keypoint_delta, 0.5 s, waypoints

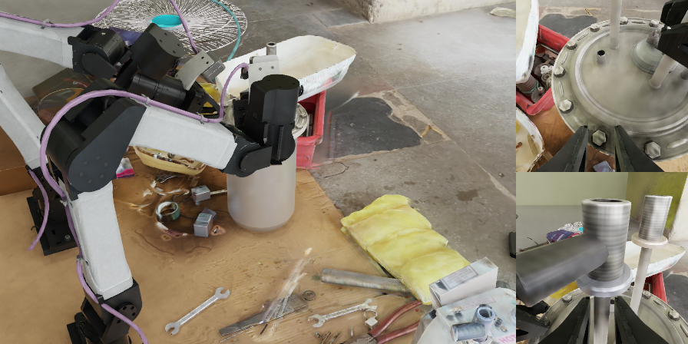R -7 561 1034, -18 5 98, 98 -4 18, 17. L -80 605 1053, 73 55 40, 46 3 -89, 19. Camera 859, 0 58 82, 100 0 0

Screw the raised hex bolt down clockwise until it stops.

R497500503512499501478500496 L508502489493495528477496529
